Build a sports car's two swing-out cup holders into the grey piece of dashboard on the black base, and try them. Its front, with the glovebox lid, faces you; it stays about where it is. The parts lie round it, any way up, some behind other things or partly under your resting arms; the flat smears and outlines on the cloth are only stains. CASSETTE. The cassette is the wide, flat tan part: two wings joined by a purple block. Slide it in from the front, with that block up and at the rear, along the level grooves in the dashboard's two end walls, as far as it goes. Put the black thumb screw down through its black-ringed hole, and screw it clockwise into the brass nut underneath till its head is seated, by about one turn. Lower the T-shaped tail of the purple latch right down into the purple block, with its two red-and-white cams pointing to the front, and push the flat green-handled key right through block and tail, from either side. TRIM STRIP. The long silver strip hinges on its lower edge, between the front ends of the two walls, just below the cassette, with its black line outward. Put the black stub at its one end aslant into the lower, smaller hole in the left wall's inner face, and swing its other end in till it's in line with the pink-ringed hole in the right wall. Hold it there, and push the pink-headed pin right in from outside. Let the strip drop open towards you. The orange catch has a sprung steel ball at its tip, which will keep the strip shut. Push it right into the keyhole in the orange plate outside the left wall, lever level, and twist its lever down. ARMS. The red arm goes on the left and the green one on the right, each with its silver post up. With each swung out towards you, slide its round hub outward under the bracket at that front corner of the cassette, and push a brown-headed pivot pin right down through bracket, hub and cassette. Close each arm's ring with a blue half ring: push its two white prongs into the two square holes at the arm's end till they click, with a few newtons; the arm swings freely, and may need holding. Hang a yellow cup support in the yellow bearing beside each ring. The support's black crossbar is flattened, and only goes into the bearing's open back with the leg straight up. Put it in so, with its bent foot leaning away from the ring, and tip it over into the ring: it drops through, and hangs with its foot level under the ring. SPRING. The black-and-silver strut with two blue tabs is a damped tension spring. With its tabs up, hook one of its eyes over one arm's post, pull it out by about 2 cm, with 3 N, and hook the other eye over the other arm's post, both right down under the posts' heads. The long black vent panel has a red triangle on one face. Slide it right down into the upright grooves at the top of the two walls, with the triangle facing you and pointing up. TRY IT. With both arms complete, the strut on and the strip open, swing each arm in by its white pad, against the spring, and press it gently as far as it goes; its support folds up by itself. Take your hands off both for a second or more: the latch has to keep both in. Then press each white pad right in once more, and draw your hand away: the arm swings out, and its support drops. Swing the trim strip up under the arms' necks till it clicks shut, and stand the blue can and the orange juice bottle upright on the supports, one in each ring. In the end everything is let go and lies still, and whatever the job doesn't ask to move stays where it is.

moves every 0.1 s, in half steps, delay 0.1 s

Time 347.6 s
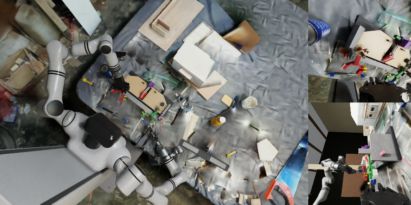C580 R495809264448505585507600498018e502771175 L457791314514588454596477484013e395720344

R565478508486486466500
R564482504483486466500
R562484508483486466500
R560486512483486466500
R556490517483486466500
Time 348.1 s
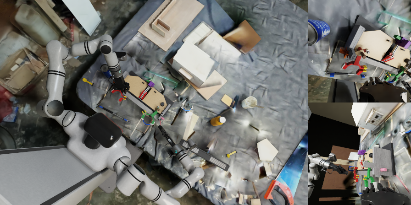C580 R511804266444532576534593487018e517759174 L457791314514588454596477484013e395720344

R553492520483484466500
R547498525483484466500
R543502530483486466500
R539508535484486468500
R536512538484486468500
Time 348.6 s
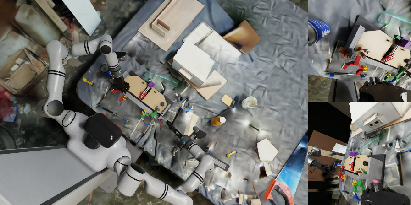C580 R523803272448558563561577479018e530748182 L457791314514588454596477484013e395720344

R531514542483486466500
R531514544485484465500
R530514547486484466500e525480569
R530516547484486468500e520482575
R527518547484486468500
